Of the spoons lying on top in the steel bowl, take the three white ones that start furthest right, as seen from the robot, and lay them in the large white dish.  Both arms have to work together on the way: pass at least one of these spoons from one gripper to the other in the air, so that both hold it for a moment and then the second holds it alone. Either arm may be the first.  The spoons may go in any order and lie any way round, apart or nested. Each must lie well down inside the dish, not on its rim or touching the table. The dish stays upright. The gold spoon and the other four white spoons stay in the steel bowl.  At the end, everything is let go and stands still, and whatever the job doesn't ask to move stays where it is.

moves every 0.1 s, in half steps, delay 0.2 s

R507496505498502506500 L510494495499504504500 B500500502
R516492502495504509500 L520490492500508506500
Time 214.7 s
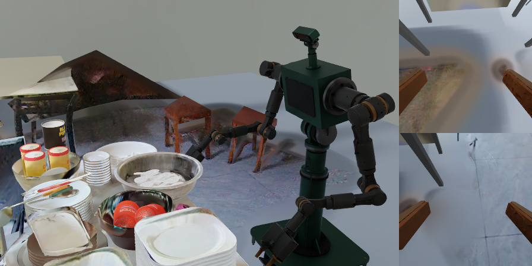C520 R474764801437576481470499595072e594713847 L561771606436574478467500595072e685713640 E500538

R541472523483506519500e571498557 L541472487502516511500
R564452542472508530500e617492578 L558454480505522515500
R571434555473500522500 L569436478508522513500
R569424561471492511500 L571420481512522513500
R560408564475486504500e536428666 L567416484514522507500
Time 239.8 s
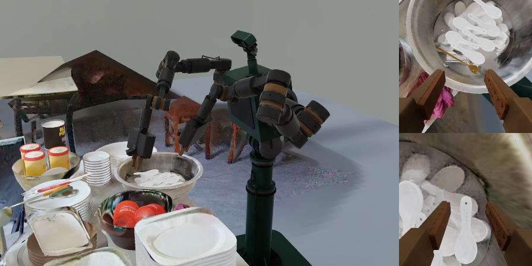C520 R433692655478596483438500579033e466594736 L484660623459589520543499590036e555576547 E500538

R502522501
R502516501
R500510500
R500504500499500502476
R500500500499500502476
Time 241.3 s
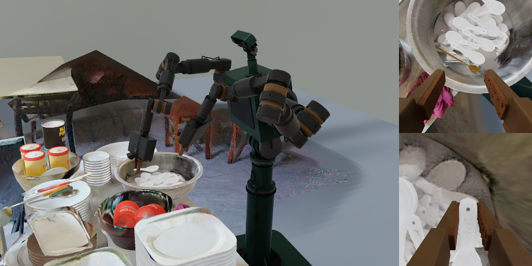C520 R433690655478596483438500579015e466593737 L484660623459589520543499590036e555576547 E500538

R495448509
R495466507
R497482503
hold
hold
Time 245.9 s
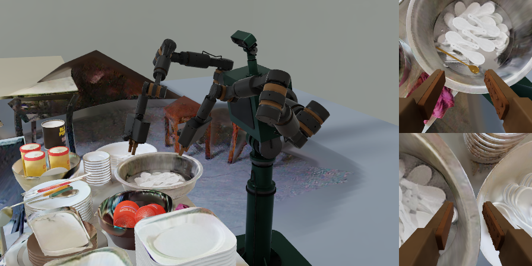C520 R431680666477596485443500582027e464583747 L484660623459589520544499590036e555576547 E500538

R563508425500492500500
R553512436
R532518463500496500500
R514520484
R506512496
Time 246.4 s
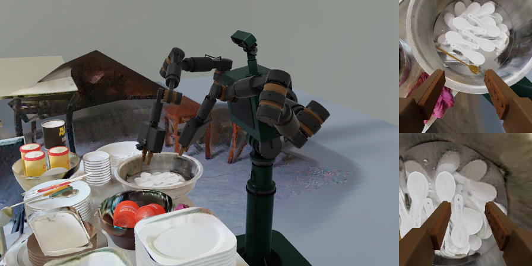C520 R447683647478596483438500579031e472590733 L484660623459589520543499590036e555576547 E500538

hold
hold
hold
R500516500
R500532500
R502542501
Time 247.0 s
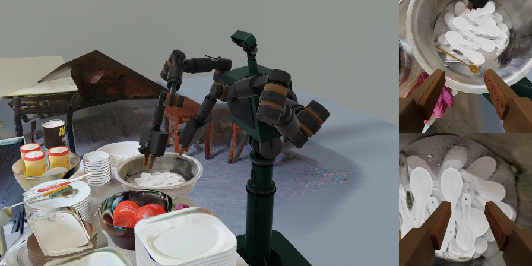C520 R447686646478596483438500578031e473592731 L484660623459589520543499590036e555576547 E500538

R502546501498502499500
R502540501
R501534503
R500522500
R500512500
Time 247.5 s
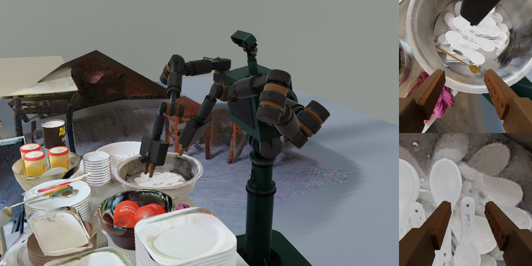C520 R447696646478596483439501579031e472597729 L484660623459589520543499590036e555576547 E500538

R500506500500500500477
R500502500500500500477
R500498500500500500485
R500498500500500500494
R500500500500500500494
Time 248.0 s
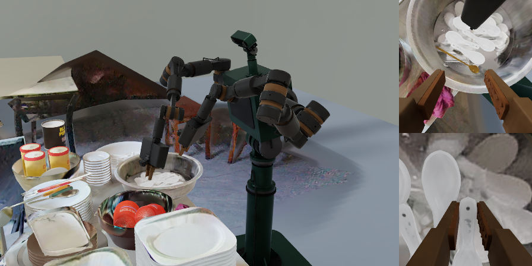C520 R447698646479596483439501579014e472598729 L484660623459589520543499590036e555576547 E500538

R500500500500500500494
R500488500
R500478500
R499458502
R499442504
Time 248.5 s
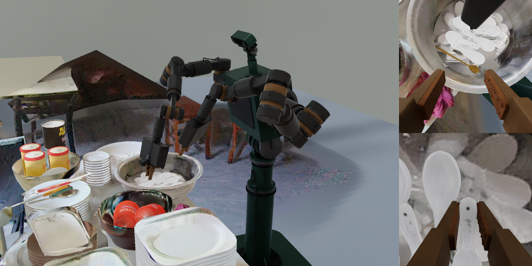C520 R447696646479596483439501579014e472597730 L484660623459589520543499590036e555576547 E500538

R496432505
R495428509
R495448507
R496468505
R499484504
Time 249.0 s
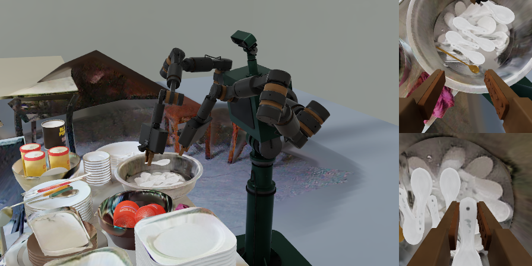C520 R446680648478596482439501579014e472589733 L484660623459589520543499590036e555576547 E500538

R499496502
hold
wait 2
R491496514
R479494529
R456492557502500501490
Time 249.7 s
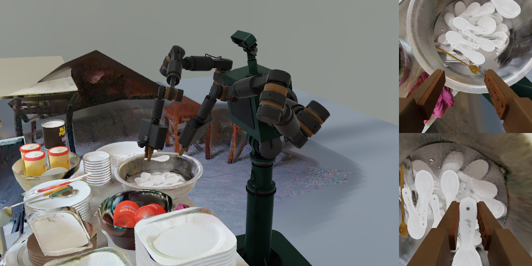C520 R446678650479596483439501579014e471586736 L484660623459589520543499590036e555576547 E500538

R439490580504502501490
R429492591506506502490
R422494597508506503490
R420496605509508503490
R422498604511510504490
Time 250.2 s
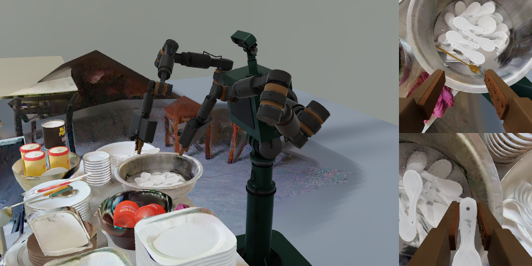C520 R430677670477597487441497580014e463581749 L485660623459589520543499590036e556576547 E500538

R423502602513512505490
R423504602515512505490
R423510602516512504490
R420514603516512504490
R427524597513512505490
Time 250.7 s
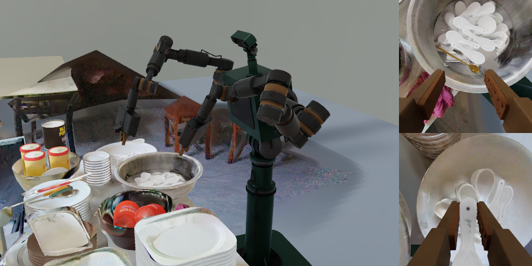C520 R409677698472596502449483585014e456580761 L485660623459589520543499590036e556576547 E500538

R431530592513512505490
R445544576514510503490
R457554561511508504490
R472560541508506503490
R486562521506506502490
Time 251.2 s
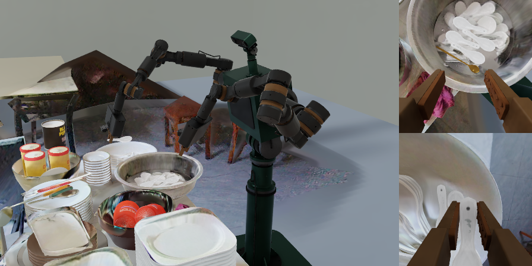C520 R392687720469594517458471586014e451586766 L485660623459589520543499590036e556576547 E500538

R494554511
R499544504
R500530500
R502520501
R500510500
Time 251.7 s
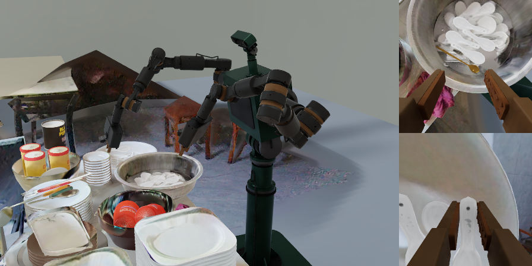C520 R390700723469593520461468586014e449594764 L485660623459589520543499590036e556576547 E500538

hold
hold
hold
hold
R500498500500500500514
R500498500500500500513
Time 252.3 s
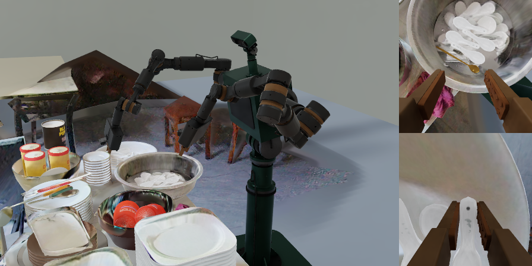C520 R390701723469593520461468587014e449595764 L485660623459589520543499590036e556576547 E500538

R499500502500500500508
R500500500
R506482496
R509466493
R519434488
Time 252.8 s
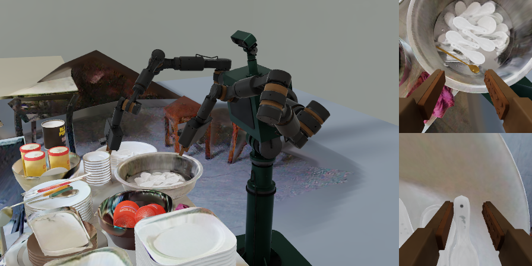C520 R390701723469593521462468587027e449592764 L485660623459589520543499590036e556576547 E500538

R531410486496500501500
R543396488482502502509
R551396495472504501509
R542410501466504500519
R537428505463504503516
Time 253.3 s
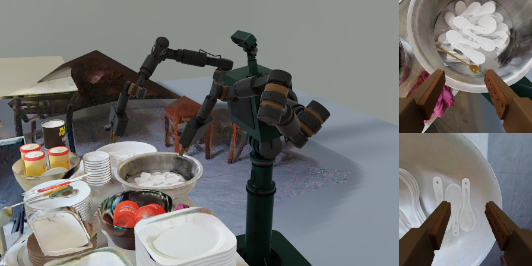C520 R400678720469595510462478590035e454578773 L485660623459589520543499590036e556576547 E500538

R525450507471504502517
R519470505480502501509e510480559
R509486503489502500500
R503496503
hold
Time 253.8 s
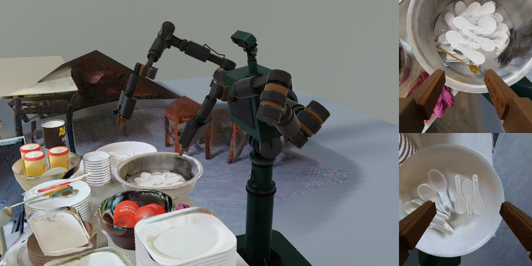C520 R407667721468594489466500594060e459566791 L485660623459589520543499590036e556576547 E500538

hold
hold
hold
hold
hold
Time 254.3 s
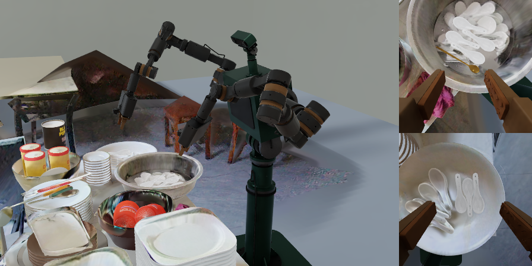C520 R406667721468594488466500594060e459566792 L484660623459589520543499590036e555576547 E500538

hold
hold
hold
hold
hold
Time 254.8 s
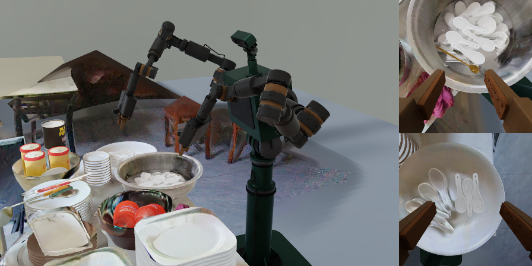C520 R406667721468594488466500594060e459566792 L484660623459589520543499590036e555576547 E500538

hold
hold
hold
hold
hold
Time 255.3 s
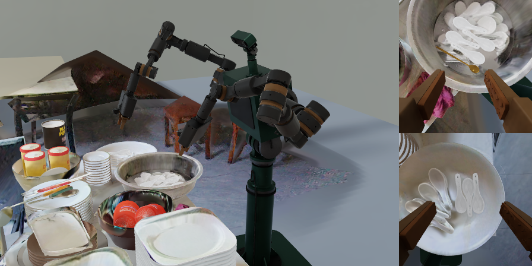C520 R406667721468594488466500594060e459566792 L484660623459589520543499590036e555576547 E500538

done
